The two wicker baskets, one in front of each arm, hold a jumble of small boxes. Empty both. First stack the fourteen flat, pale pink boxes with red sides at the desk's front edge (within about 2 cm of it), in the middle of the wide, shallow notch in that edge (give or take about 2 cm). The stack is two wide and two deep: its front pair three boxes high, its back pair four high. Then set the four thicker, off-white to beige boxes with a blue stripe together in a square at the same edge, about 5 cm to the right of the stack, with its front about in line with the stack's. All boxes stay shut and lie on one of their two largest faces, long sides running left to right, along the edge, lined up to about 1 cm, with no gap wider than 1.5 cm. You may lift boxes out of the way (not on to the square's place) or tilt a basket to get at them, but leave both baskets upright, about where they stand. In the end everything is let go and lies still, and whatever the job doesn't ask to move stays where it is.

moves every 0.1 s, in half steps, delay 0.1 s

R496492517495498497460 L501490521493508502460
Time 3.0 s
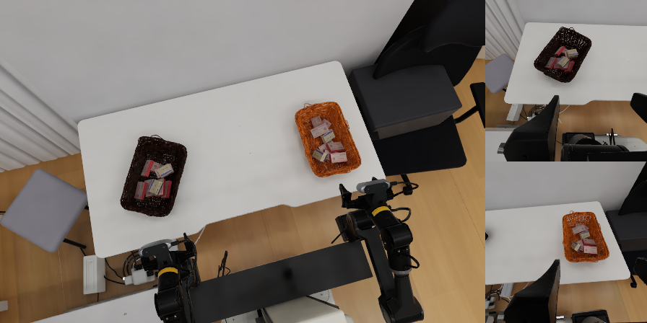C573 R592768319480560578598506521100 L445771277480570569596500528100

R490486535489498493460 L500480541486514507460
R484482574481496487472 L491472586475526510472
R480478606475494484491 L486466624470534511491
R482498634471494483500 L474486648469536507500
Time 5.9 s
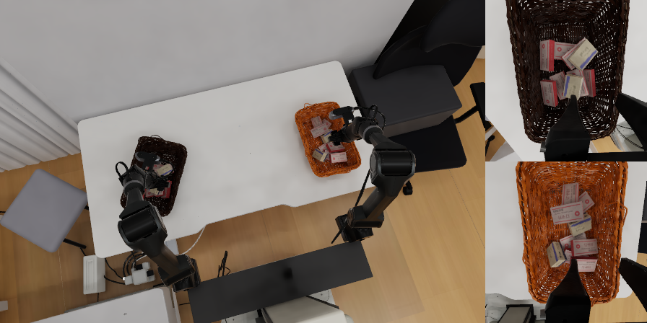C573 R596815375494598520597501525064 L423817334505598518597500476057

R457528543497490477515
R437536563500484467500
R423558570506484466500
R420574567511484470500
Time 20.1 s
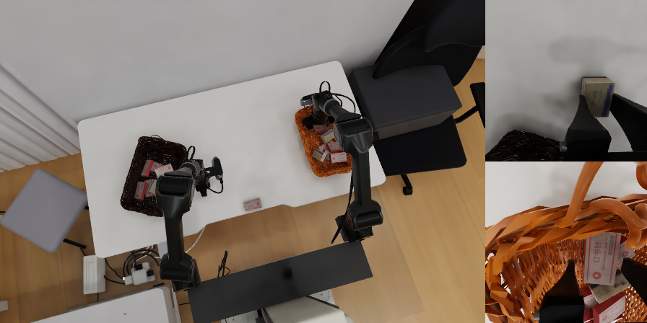C573 R583844397512599495597489524064 L464848339502600501525501403035

R499500504 L499508504
L499508504
L499508504
L499508504
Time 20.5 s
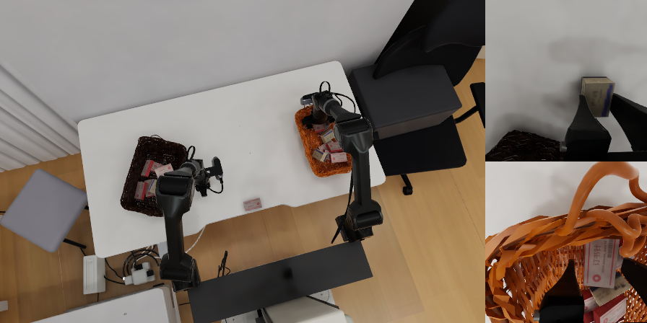C573 R582844398512599496597489523064 L464848339502600501525501403035

L499506504
L499506504
L499508504
L499508504
L500506502
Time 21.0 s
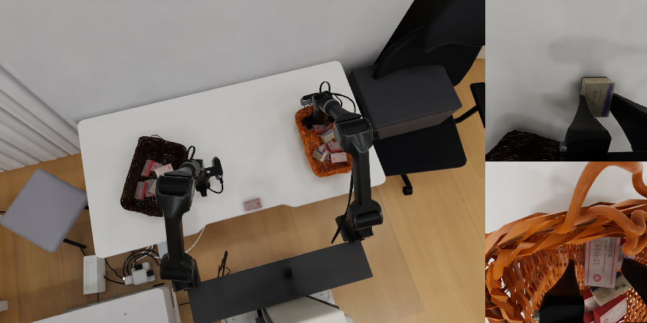C573 R583844398512599496597489523064 L464848339502600501525501403035

L500506502
R498500501500500500460 L499506504500500500514
R500498502500500500460 L499506504500500500513
R500498502500500500460 L500506502500500500510
R498500500500500500462
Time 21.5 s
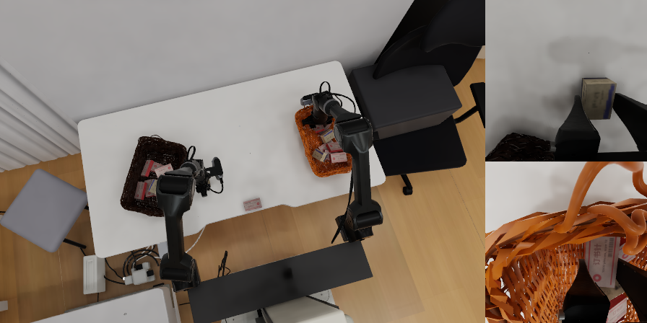C573 R583844398512599496597489523038 L464850339502600501525500403047

R500500500500500500462 L500496502
R500500500500500500462 L500496502
R496486499 L499484498
R494474499498498501490 L499474494498500500500
R494442499498492501490 L498458491
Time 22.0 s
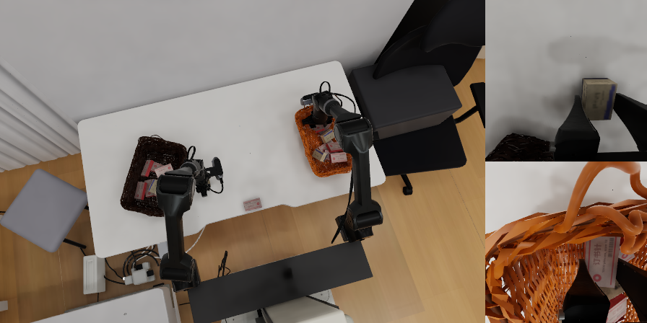C573 R583844398512599496597489523038 L464850339502600501525501403047

R494414499497484503490 L497448489496502501500
R476386490498466510490 L479414493497514505500
R456370479497450514490 L463382499496524509500
R415404453496440516490 L422386518498540518500
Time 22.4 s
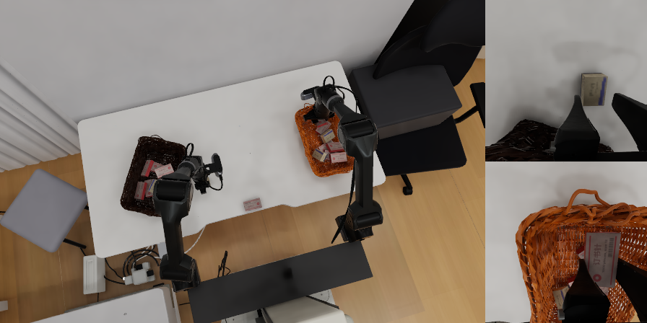C573 R581829399510600499594491533038 L463839341502600503522502402047

R382446428496434516490 L388404539498550526500
R358484406494434515490 L359446548496554532515
R357500395494436515490 L346474549491552535515
R366502391498438516490 L350490540490546533508
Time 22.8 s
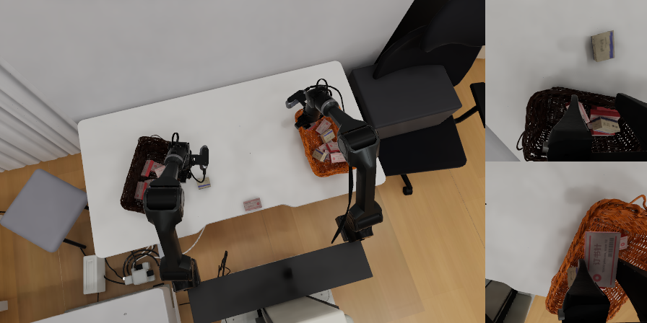C573 R564819388503600498577499563038 L446825349491599505496504400057

R373500387500440516490 L361500528487540530500
R383502379500440516490 L394500513487530521500
R391502375498440516490 L422500506488520516500
R391512373498440516490 L455500497491512510500
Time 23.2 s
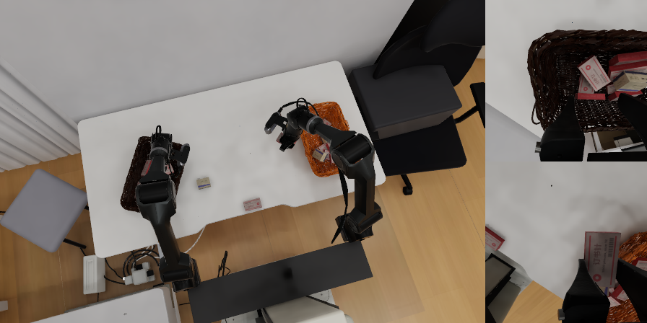C573 R545819369496600497551505586038 L425824355478598504476499403062

R389520374498440516490 L479500495492506506500
R382534383501444515490 L492500492495504503500
R378542392501448515490 L494500492
R379556396499454512490 L494502492
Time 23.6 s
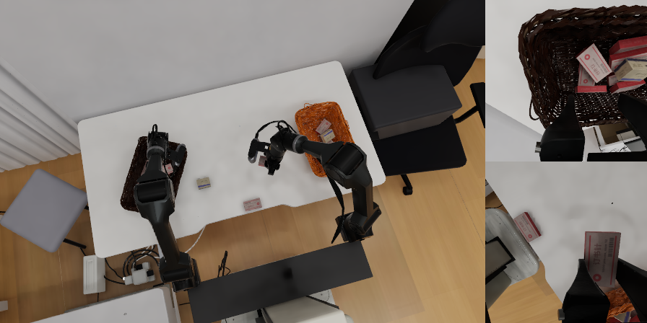C573 R526822350489599494520508598038 L422824356476597503473497404062

R381564397499456512490 L496502493
R384564394499458512490 L498500493
R387564388501458513490 L498500493
R404560388500462510490 L497502495
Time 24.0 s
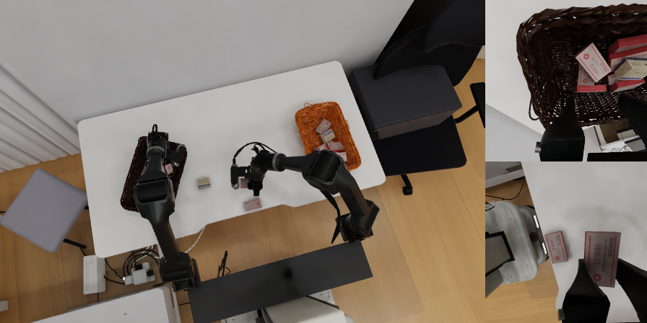C573 R509832333486599490494509599038 L422824355476597503472496404062

R417556391500466510490 L499502496
R438542415500474508490
R454532435500480508490
R472518464501490506490
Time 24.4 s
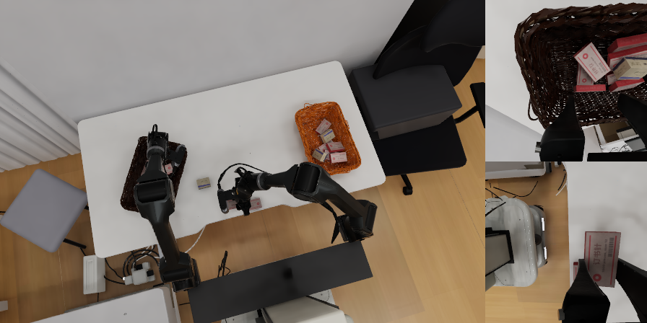C573 R497841316485598488476508597038 L422824355475597503472495404062

R482508481499494504490
R486504490
R489502493
R492502492
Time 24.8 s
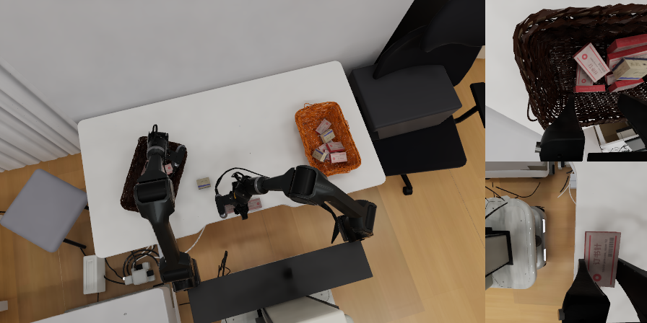C573 R495842314484598488473508596038 L422824355476597502472495404062

R494502492
R494502492
R496502493
R499502496
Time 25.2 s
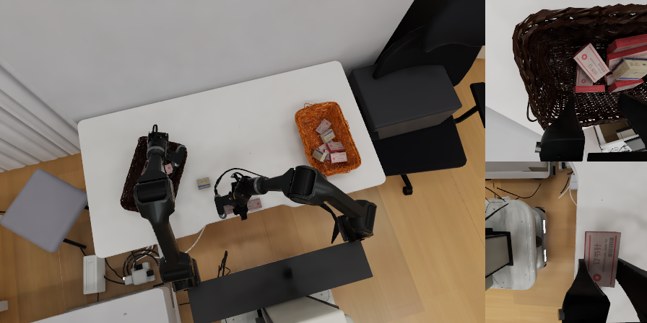C573 R494843313484598487473508596038 L422824355476597502472495404062

hold
hold
hold
R501512504502502500490 L508508500506488493491
R504524507502504499490 L518518500512476484491
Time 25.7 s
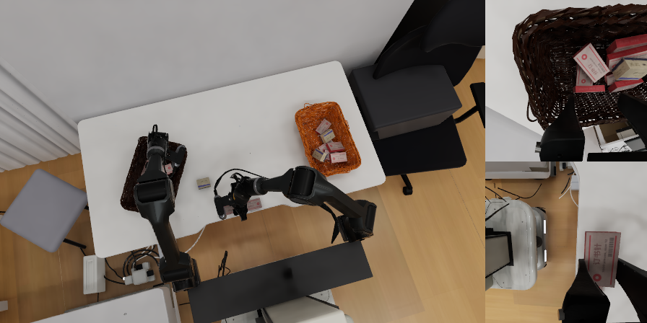C573 R494843313484598487472508596038 L422824355476597502472495404062

R504534507 L526534496521454474495
R502536507 L530542495527434465500
R500530508 L526542494530422462500
R496524507 L520538495531414464500
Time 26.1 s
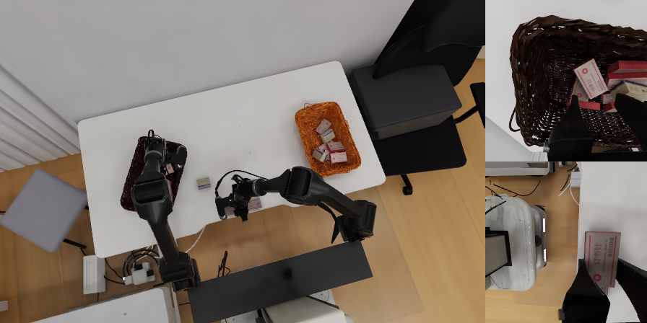C573 R495848313485598487473508596038 L425831351487599504496504400053

R500516508 L510538500527428474500
R504512509 L501540506521440480500
R504506509 L499536514515466489500
R506504508 L499536514509482496500
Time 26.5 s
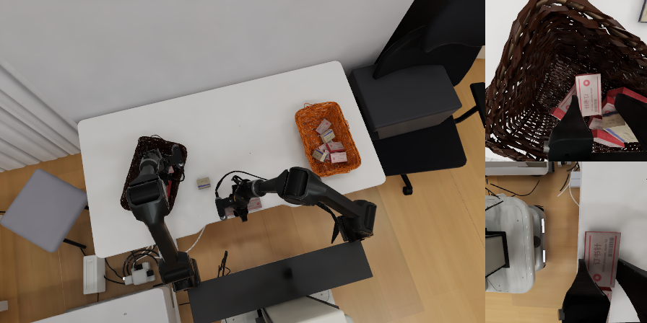C573 R495851313484598488473508596038 L427837350497599512531513406053

R509504506 L501530513504492499500
R509504506 L502526511502496499500
R509504506 L502516511
R509504506 L499506512504496499500
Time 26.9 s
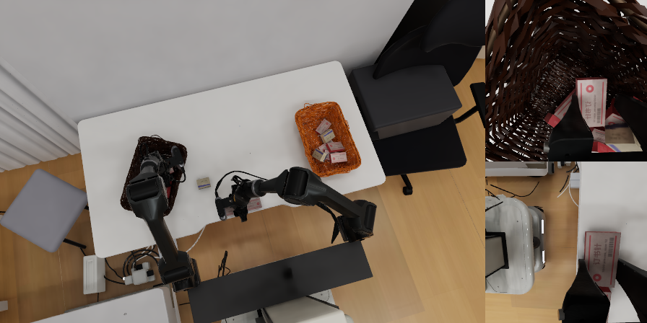C573 R495851313483598488473507596038 L427843350498599513537513408053

R509504504 L498498516506496499500
R505504503 L498496516506496499500
R502502500 L499496514506496499500
L499498514
